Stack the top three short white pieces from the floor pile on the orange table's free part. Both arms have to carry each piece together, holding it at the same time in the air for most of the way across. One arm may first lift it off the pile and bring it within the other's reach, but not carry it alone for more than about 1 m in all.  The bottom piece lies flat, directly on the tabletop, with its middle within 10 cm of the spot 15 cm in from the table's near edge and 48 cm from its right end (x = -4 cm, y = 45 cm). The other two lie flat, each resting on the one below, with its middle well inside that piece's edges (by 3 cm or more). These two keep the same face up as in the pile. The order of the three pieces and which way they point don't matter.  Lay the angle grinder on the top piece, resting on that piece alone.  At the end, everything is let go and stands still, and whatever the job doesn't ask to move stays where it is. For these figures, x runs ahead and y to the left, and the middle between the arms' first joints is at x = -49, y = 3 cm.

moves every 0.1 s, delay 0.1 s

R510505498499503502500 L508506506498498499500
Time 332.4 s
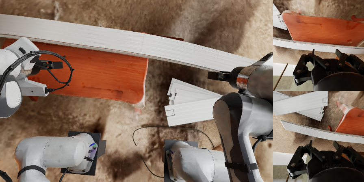C573 R591642313503588547400501504088e568598165 L414645325503589546400501505088e418598176

R520509496498506504500 L517511511496496498500
R539518493496512509490 L534521522492493495500
R553525490494517512490 L549529533489491493500
R568532488492522515481 L562537544485489492500
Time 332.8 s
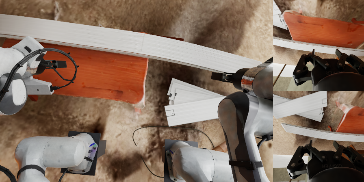C573 R597645311502589545401497511084e567597166 L418648326503591542400504500088e418595180

R576536487490525517490 L569541552482487491500
R581537488489527518483 L574543556481486490500
R584536490489528518490 L576545559480485489500
R584538493489528518483 L578545557480485489500
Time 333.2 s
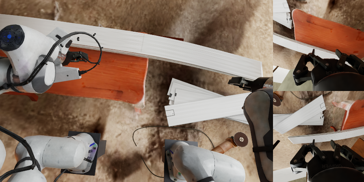C573 R618656305496592538408482534066e566590174 L437661336507596528402511485088e420581200

R583539494489528519490 L580544555480485489500
R581543495489529519482 L582543551480484488500
R581545495488529519490 L585541547480484488500
R578548496488529519482 L587540541479483488500
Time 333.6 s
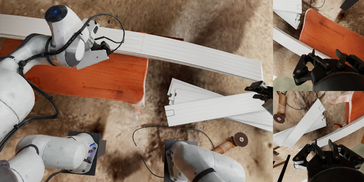C573 R641669300487594532426469560048e573579191 L459674349513599511407516467088e425572231

R576551496488529519490 L589539535479483487500
R570555497488527518483 L591536528480482488500
R567558497487524517491 L593534522482480490500
R564565497488518511486 L594531513487477494500
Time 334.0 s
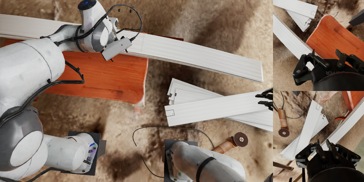C573 R661684296476592530456462581030e585574217 L484687357524597495417518448088e431575257

R562571496489512506494 L596527505491474497500
R554580496490508502489 L597522493495472499500
R546586494491506501494 L596518484497472500500
R535589494493506501490 L590513473498473501500
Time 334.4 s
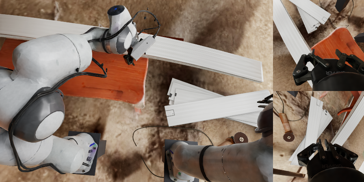C573 R677705293473593526472467590018e596580249 L512697356528596493434513426088e439581270

R529590495495506500495 L585510467499474502500
R524590496496506500491 L581512465499475503500
R521590497496506500494 L580515465499475503500
R520589499496506500490 L579524467499475503500
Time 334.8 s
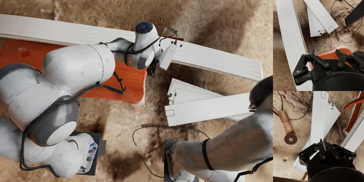C573 R683732290474594521479473594008e608595268 L539701343528596497457510410088e448584270

R519590500497506499495 L578532471500475503500
R519591501498504499495 L576542474501482502500
R518592501499503499500 L576549477501490501500
R518585502 L569551483501496501500
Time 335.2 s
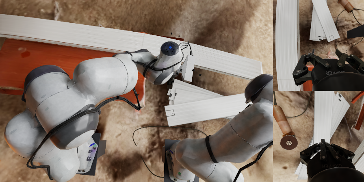C573 R686759289474595518484477596001e620612276 L561709330525597501479507403088e460590270

R518579502 L562551489
R516565504 L550545496
R515553505 L542539499503500500500
R513537506502500498499 L531528503503500500500
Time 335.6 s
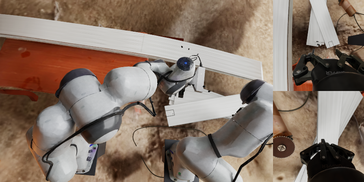C573 R688783288474595517486479597001e628630279 L578724322525597501481505402088e473601273

R512525506503500498499 L523519504503500500500
R510512506503500498499 L515508506503500500500
R508504506503500498499 L510502507503500500500
R506500505502501498499 L506498507503500500500
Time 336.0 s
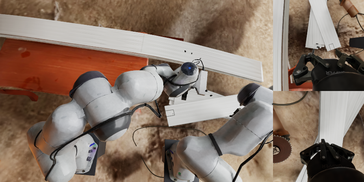C573 R690791288474595517485479597001e631638279 L583731321525597501481506402088e479608274

R505499505 L505498507503500500500
R504499504 L504498506503500500500
R503499504 L504499505503500500500
R503499504 L503499505503500501500
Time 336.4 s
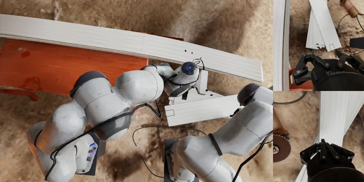C573 R690791288474595517485478596001e632638279 L584731321525597501481506402088e479608274

R503499504 L503499504503500501500
R503499503 L503499504
R503499503 L504499504
R503499503 L503499504
R502499502 L503499504
R502499502 L503499505
R502499502 L503499504
R502499502 L503499504
R502499502 L503499504
R501499502 L503499504
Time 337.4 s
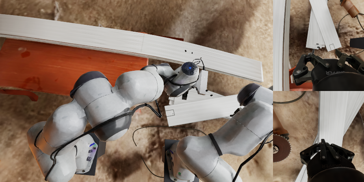C573 R691791289475595518486478596001e632638279 L584731321525597501481506402088e479608274

L503499504
L503499503
L503500502
L502501502
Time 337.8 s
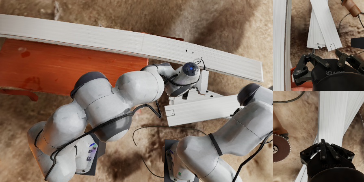C573 R691791289476595518486478596001e632638279 L584730322525597503481508402088e479608273

L501501502
L501501502
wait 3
R498501524
R496504547499499500499
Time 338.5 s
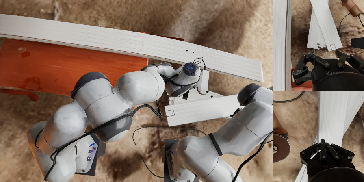C573 R691791289476595519485477596001e631638279 L585730322525597504481508402088e480608273

R495507566497499500499
R494511574495499499499
R493516573492499499500
R493521571491499499499
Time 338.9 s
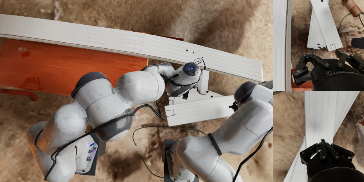C573 R690790309476595522485474596001e629640282 L585731323525597504481509402088e480609273

R494524568491498499499
R496526567491498499500
R497529548492498500499
R499531530493499500499
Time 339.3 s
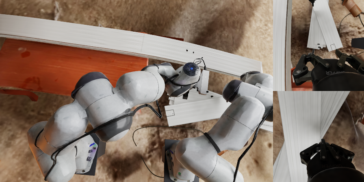C573 R688793332477596518485479596001e624649288 L585730323525597504481509402088e480609273

R501534509494499500500
R502535497495499501500
R502532490495499501499
R502529488495499501499
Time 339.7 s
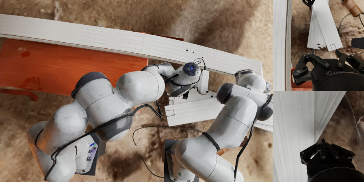C573 R688800338477596516484480597001e623659288 L585730323525597504481509402088e480609273

R502522484496499501500
R501515482496499501499
R501510480496499501500
R501507479497498501500
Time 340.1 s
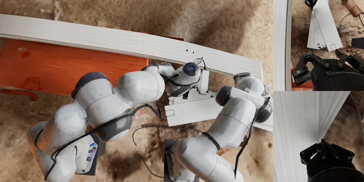C573 R689805335477596515485481597001e624663287 L585730323525597504481509402088e480609273

R500505476497498501500
R500504473496498501500
R499503470496498501500
R499502465496498500500e508486495
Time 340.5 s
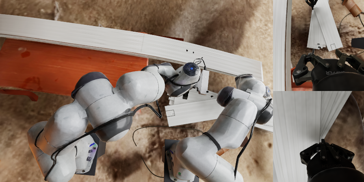C573 R691805333477596516485480597000e626663285 L585731322525597504481508402088e480609273

R499502461495498500500e509484494
R499502459495498500500
R499502457495498501500
R498503456494498501500
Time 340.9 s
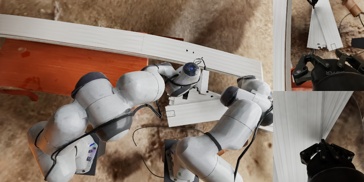C573 R692804329477596517485479597000e628660284 L585731322525597504481508402088e480609273

R497503455494498501500
R496503457494498501500
R495502457495498501500
R495502457495498500500
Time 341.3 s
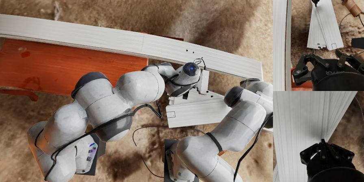C573 R694803322477596517485479597000e630657282 L585731322525597504481508402088e480609273

R495501457495498500500
R495500457495498501500
R493490462496498501500
R492479467496499501500
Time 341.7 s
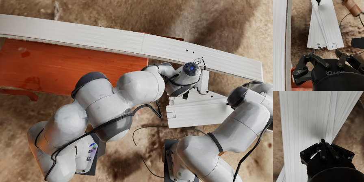C573 R695803313477596516485480597000e632653280 L585731322525597504481508402088e480609273

R483476459506500505500
R473475450515502508500
R465479438523504511500
R460481431528505513500
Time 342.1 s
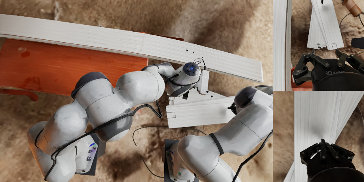C573 R693799303475594523485473595000e635647275 L585731322525597504481508402088e480609273

R458482431530506515514
R458481436531506515514
R467487445528508508528
R475494452525511501517
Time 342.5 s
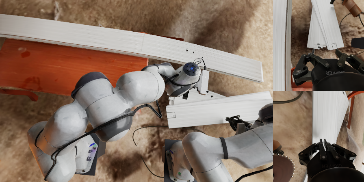C573 R683795281467579551495444583013e647640254 L585731322525597504481508402088e480609273

R483502463519513494528e515501442
R487507471515513491517
R490508482510510492514
R492509488506508494500
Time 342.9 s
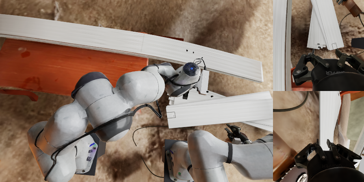C573 R681795268481568571501428569041e652640235 L585731322525597504481508402088e480609273

R492508495502504498500
R492507500
R492506503
R492505503
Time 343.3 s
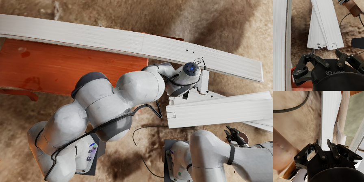C573 R681796265488565575501424566042e653641229 L585731322525597504481508402088e480609273

R492505501
R492505500
R492505499
R492505499
R492505500
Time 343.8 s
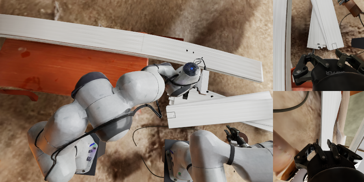C573 R681796266488565575501425566042e653641229 L585731322525597504481508402088e480609273

R493505500
R496504500
R498502499
hold
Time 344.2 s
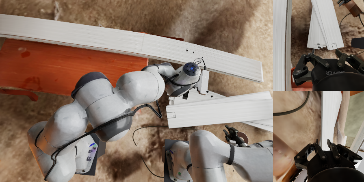C573 R679797266487565574502425566042e653642230 L585731322525597504481508402088e480609273

R501500498
R501500498
R501500498
R501500498
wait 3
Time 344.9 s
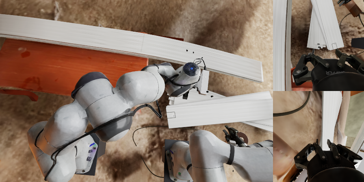C573 R679797266487566574501425567042e653642230 L585731322525597504481508402088e480609273

hold
hold
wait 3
R501497508495498499508
R501496516489495499508
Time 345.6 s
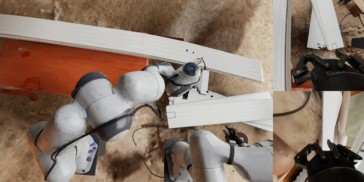C573 R679798266487566574502426567042e653641232 L585731322525597504481508402088e480609273

R501494523483493498516
R500491529479492498509
R496495526484493499508
R492500518490496499500
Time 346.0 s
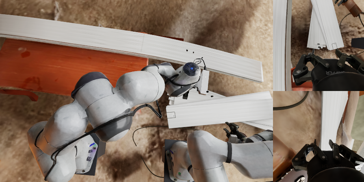C573 R680798272484576563497436576058e651639240 L585730323525597504481508402088e480609273

R489511511495498500500
R489520505
R491526506
R493530511
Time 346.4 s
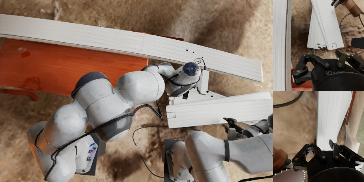C573 R678799278482580558495441580058e649638248 L585730323525597504481508402088e480609273

R497526512
R500520510
R502513505
R503508502
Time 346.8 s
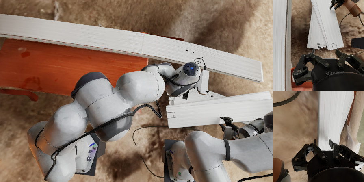C573 R676805281481579558496441580058e649643249 L585730323525597504481508402088e480609273

R503505501
R502504501
R502504501
R501504501
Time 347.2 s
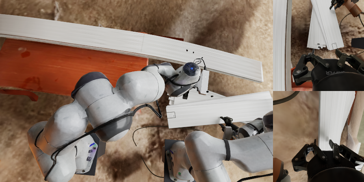C573 R676806281481580557496441581058e649644249 L585730323525597504481508402088e480609273

R501503501
R501502500
R501502500
hold
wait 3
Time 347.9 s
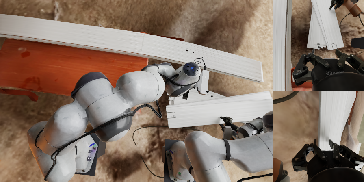C573 R676807281482580557496441581058e649645249 L585730323525597504481508402088e480609273

hold
hold
hold
hold
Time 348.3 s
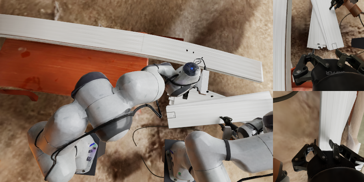C573 R676807282482580557495441581058e650645249 L585730323525597504481508402088e480609273

R501499500500500500460
R500499500500500500460
R499499501500500500460
R499502499499500500460
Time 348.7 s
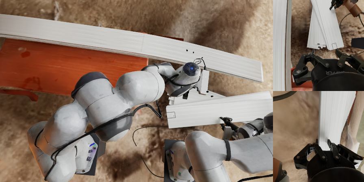C573 R677806282483579559495440580044e650645248 L585730323525597504481508402088e480609273

R498503499498500500460
R498503499498500500460
R498503499498500500460
R498503499
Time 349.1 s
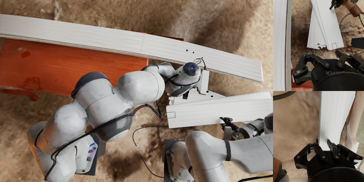C573 R677806282483579559495440579043e650645248 L585730323525597504481508402088e480609273

R498503499
R498503499
R498503499
R498502495 L499500501
R499501492 L499500502
R499495491 L498500503
R499490490 L498500504500499500500
R500478491 L498500504
R500466492 L499500504
R500450497 L499500504500499500500
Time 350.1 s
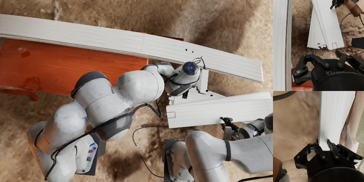C573 R677805282483579559495440580041e650643248 L584731324524597504482508402088e479609274

R500438503498500501460 L499500504
R498432512498500501464 L499500504500498500500
R494430521498499502470 L499500504
R490434530498499503475 L499500505
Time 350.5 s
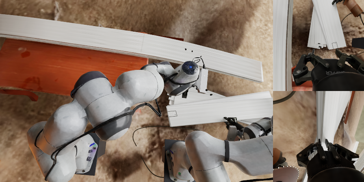C573 R680793283485579559494440580023e647633248 L584731324524597504482508402088e479609274

R486438537498498503479 L499500505
R482444536492501502482 L499500506
R479448533486504502486 L499500506500498500500
R476448528480506502488 L500500506
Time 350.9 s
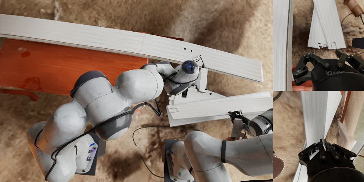C573 R680777294486581557495442581011e641619253 L583731325524597504483508402088e479609274

R475446524478507501490 L500500505
R475444520477508501491 L501500504
R479440520479508501491 L501500503
R484438520480508501491 L501500503
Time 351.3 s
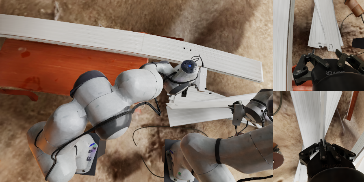C573 R676766303490592539502461592009e628608263 L583731326524597504484508402088e479609274

R487438520480509501491 L502500503
R489441520480509501491 L502500503
R490445520480510502491 L502500502
R489447511486507503491 L502500502
